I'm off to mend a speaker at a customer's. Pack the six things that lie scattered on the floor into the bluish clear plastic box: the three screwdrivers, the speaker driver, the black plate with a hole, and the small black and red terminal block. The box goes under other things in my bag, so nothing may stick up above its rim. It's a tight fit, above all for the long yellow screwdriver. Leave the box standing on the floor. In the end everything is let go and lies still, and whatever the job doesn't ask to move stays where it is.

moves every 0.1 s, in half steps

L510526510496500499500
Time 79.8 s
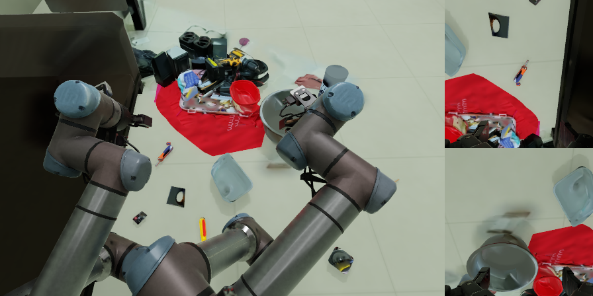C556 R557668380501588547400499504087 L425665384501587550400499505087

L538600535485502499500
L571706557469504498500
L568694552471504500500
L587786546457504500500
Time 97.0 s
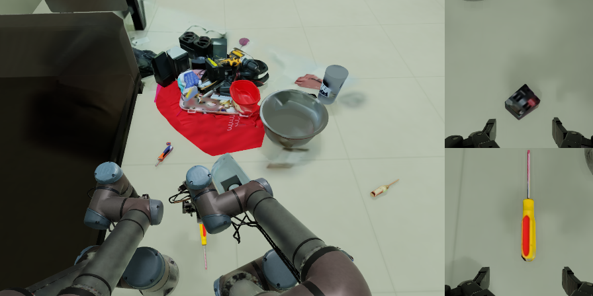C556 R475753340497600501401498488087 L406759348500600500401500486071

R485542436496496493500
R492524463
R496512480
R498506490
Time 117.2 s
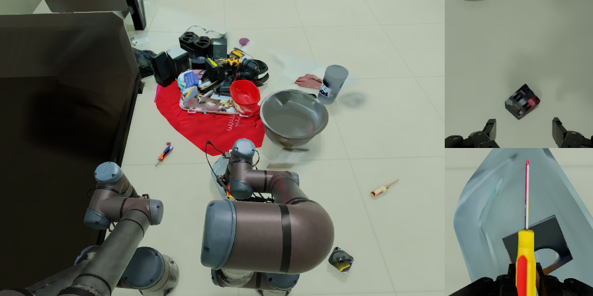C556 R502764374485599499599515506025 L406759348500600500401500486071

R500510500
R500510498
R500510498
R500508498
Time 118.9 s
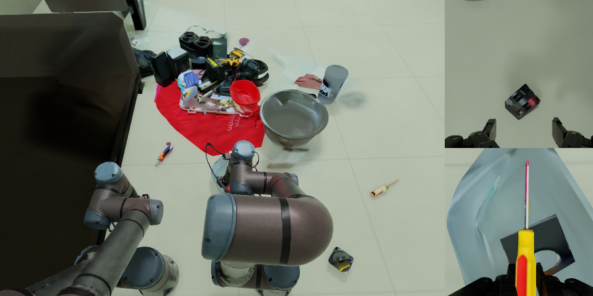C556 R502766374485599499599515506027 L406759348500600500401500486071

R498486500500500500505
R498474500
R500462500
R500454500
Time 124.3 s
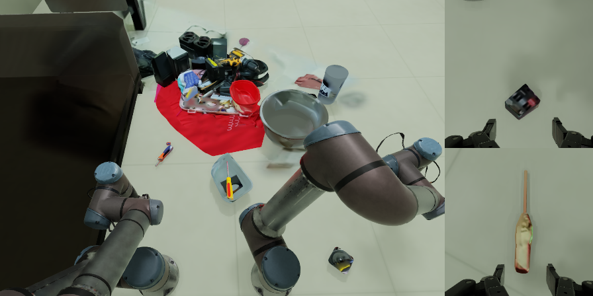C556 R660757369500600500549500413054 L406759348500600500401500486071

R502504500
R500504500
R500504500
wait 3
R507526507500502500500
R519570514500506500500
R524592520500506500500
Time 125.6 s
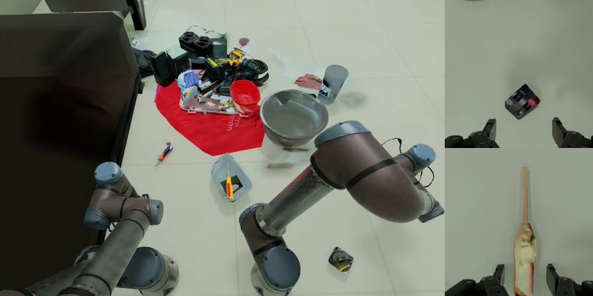C556 R663769370500600500547500412054 L406759348500600500401500486071

R501506504
R501502504
hold
hold
hold
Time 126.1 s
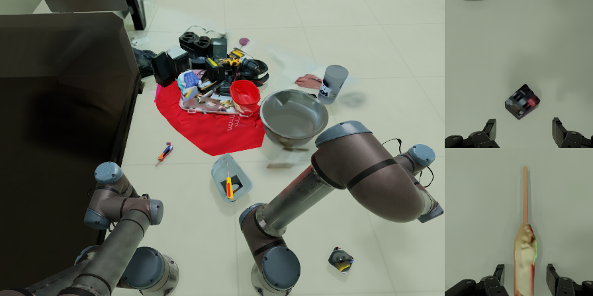C556 R663769371500600500546500411054 L406759348500600500401500486071

R498498502500500500460
R498498502500500500460
R498498502500500500460
hold
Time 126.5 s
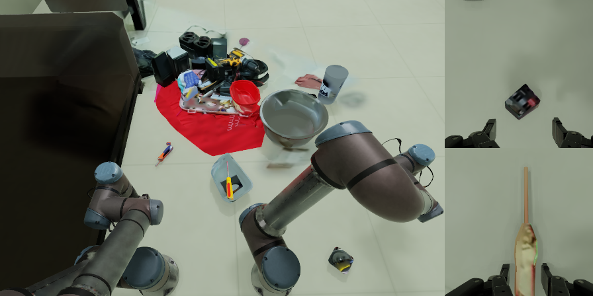C556 R663769371500600500546500411034 L406759348500600500401500486071

R500500500500500500460
R500500500500500500474
R500488500500500500474
R500476500500500500474
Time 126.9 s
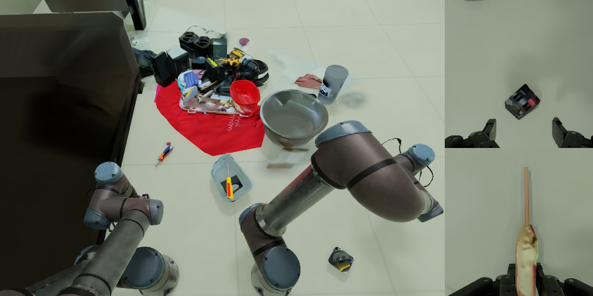C556 R663769371500600500546500411026 L406759348500600500401500486071

R500464500
R500454500
R500450500
R500462500
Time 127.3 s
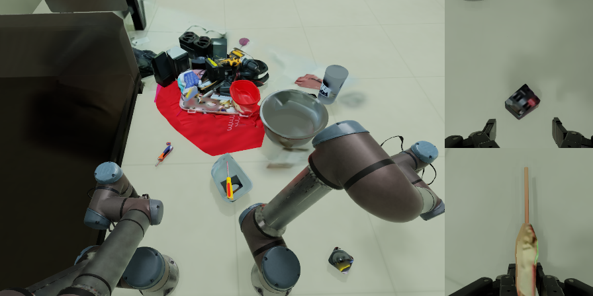C556 R663764371500600500546500411026 L406759348500600500401500486071

R502472500
R502484500
R502490500
R500494500
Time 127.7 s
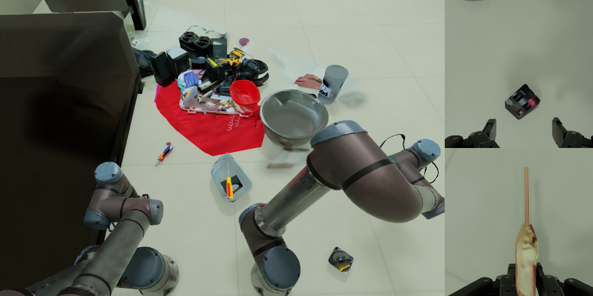C556 R663762371500600500546500411026 L406759348500600500401500486071

R500496498
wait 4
R495496503
R480492512500506500490
R454486526500510500490
R421480543500518500490
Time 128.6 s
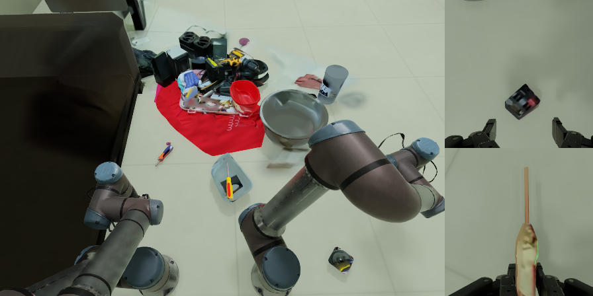C556 R661761372500600500545500411026 L406759348500600500401500486071

R387472557500524500490
R354466566500530500490
R327462572500536500490
R302460571498542500490
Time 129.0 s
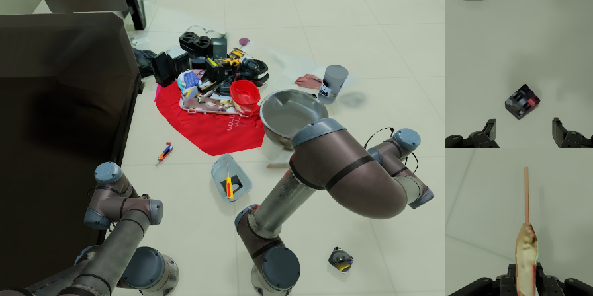C556 R645757380500600500534500406026 L406759348500600500401500486071

R282460564498544500490
R270462555498548500490
R262464542500548500490
R261468528500550500490
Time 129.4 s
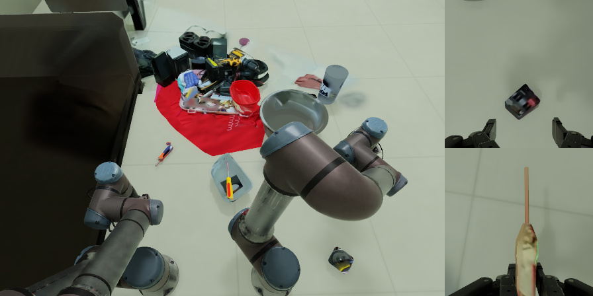C556 R618752387500600500515500401026 L406759348500600500401500486071

R266474515500548500490
R278480502500546500490
R296484490500544500490
R319490482500540500490
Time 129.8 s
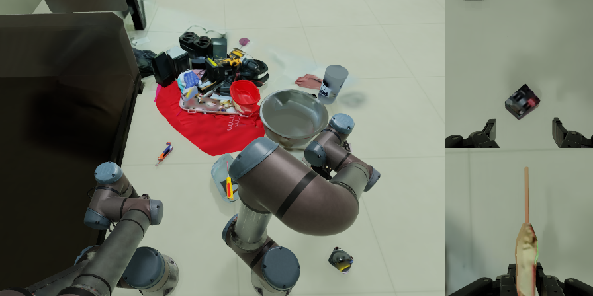C556 R591749388500600500496500400026 L406759348500600500401500486071

R345494478500534500490
R375496478500528500490
R411498481500520500490
R442500487498512500490
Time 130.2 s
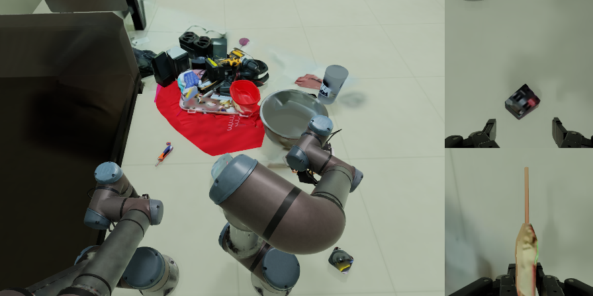C556 R575748386500600500483500401026 L406759348500600500401500486071

R468500492498508500490
R483500495
R491500498
R496500499
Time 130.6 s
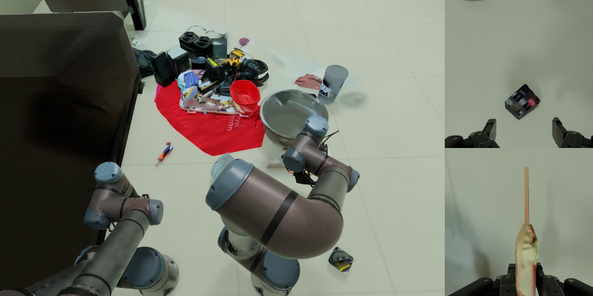C556 R572748385500600500481500402026 L406759348500600500401500486071

hold
hold
R496500501
R489500506500504500490
R475500515500508500490
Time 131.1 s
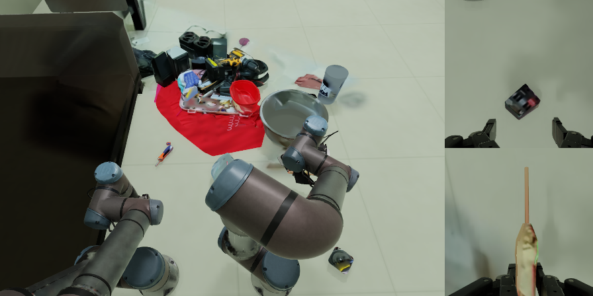C556 R571748385500600500480500402026 L406759348500600500401500486071

R456500525500514500490
R438500537500520500490
R417500545500524500490
R398500551500530500490
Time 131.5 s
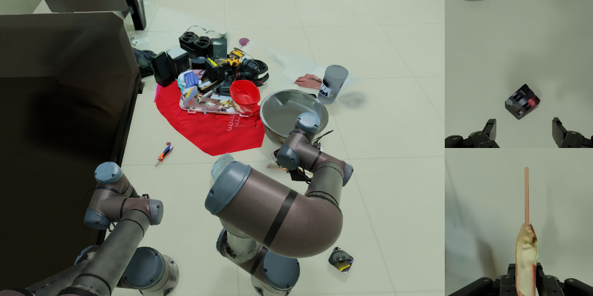C556 R564748389500600500473500404026 L406759348500600500401500486071

R380498553500534500490
R364498554500538500490
R351500552500542500490
R340500549500544500490
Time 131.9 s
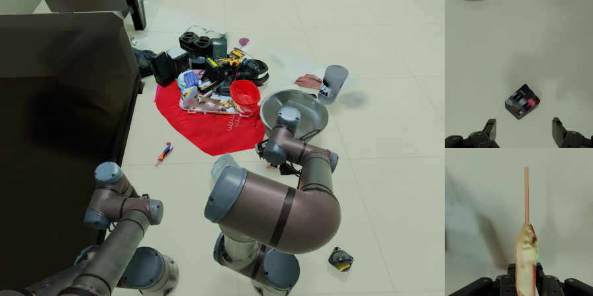C556 R549748396500600500458500409026 L406759348500600500401500486071

R333500542500544500490
R327500535500544500490
R326502527500544500490
R330502518500542500490
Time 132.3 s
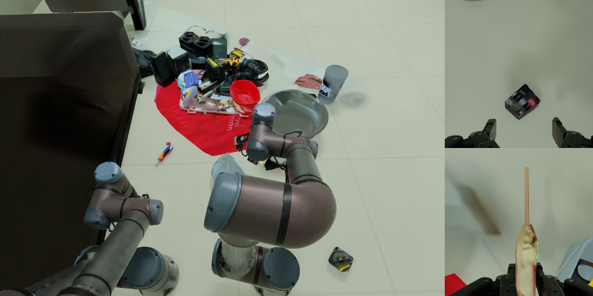C556 R529748400500600500442500418026 L406759348500600500401500486071

R337502510500540500490
R347502502500538500490
R361502498500534500490
R380502494500528500490
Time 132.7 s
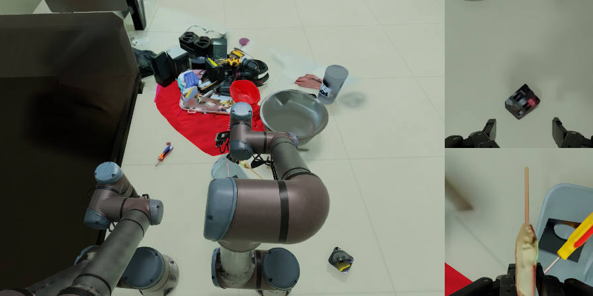C556 R512748401500600500431500428026 L406759348500600500401500486071

R403502493500524500490
R429502494500516500490
R454502497500510500490
R473502499
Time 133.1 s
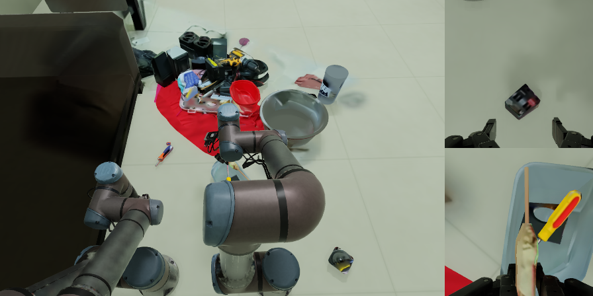C556 R501748400500600500424500434026 L406759348500600500401500486071

R486500501
R492500502
hold
hold
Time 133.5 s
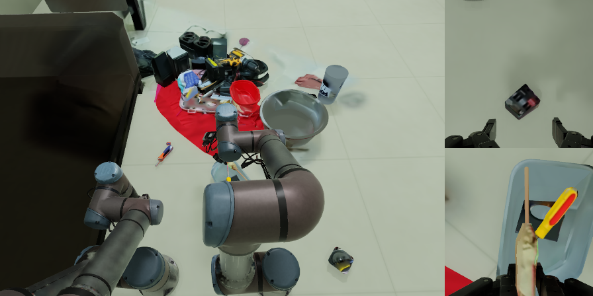C556 R499748400500600500424500435026 L406759348500600500401500486071

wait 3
R500532502
R500590500500502502490
R500618498500504502490
R501604496
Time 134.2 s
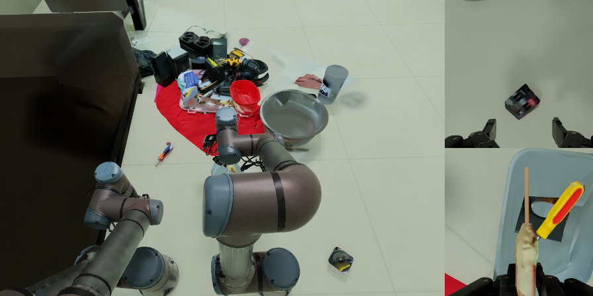C556 R499756400500600500424500435026 L406759348500600500401500486071

R501574496
R502542498
R502520498
R502510500
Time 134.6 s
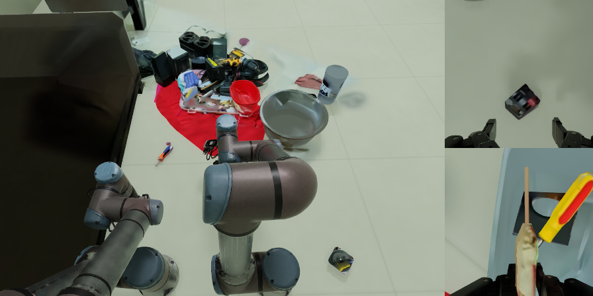C556 R499763400500600500423499436026 L406759348500600500401500486071

R502504500
R502502500
hold
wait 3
R502500500500500500514
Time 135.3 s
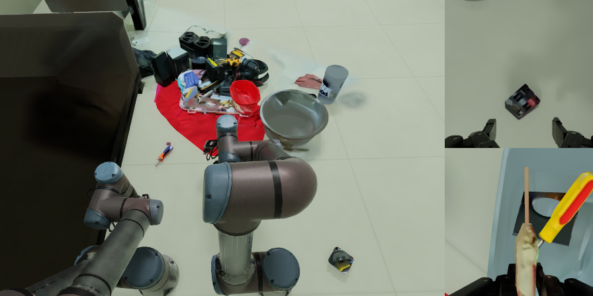C556 R499763400500600500423499436026 L406759348500600500401500486071

R502500500500500500507
R502500500500500500507
R500500500500500500507
R500488500500500500505
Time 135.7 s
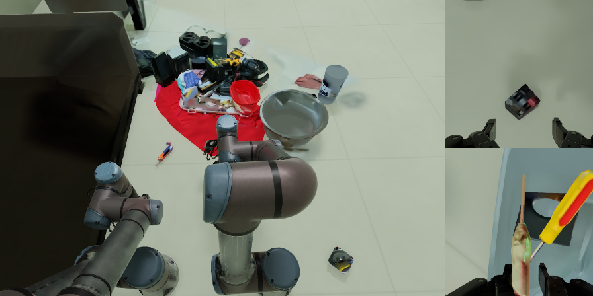C556 R499763400500600499423499436034 L406759348500600500401500486071

R500476500
R500464500
R500454502
R498450500
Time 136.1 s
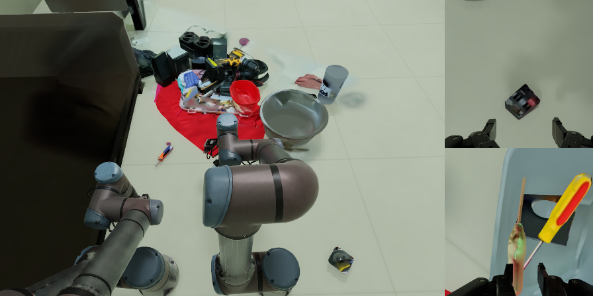C556 R499760400500600499423499436033 L406759348500600500401500486071

R498448500
R498456500
R498456500502500500523
R498458502502500500523
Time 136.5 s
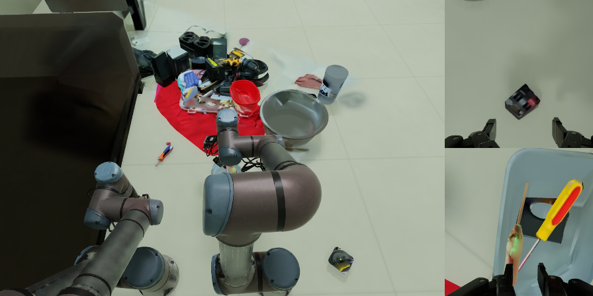C556 R499755400500600499423499437033 L406759348500600500401500486071

R498468502502500500523
R498476502500500500523
R498486500500498498511
R498490500
